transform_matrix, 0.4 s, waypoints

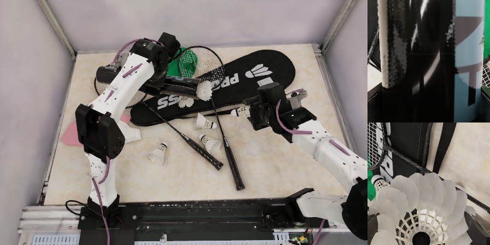R 323 -173 164, 69 3 -73, -68 -31 -66, 54. L 417 154 197, 40 38 -83, 91 -26 32, 63. Camera -158 20 953, 48 3 -88, 0 -100 -4
right matrix: 0.245 -0.683 0.688 0.323 -0.949 -0.313 0.028 -0.173 0.196 -0.660 -0.725 0.164; gripper: 0.054
left matrix: 0.097 0.912 0.400 0.417 0.888 -0.260 0.379 0.154 0.449 0.318 -0.835 0.197; gripper: 0.063

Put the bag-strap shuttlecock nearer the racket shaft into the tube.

right matrix: 0.014 -0.346 0.938 0.323 -0.980 -0.193 -0.056 -0.171 0.200 -0.918 -0.341 0.225; gripper: 0.049
left matrix: 0.097 0.912 0.399 0.417 0.889 -0.260 0.378 0.153 0.448 0.318 -0.836 0.196; gripper: 0.022
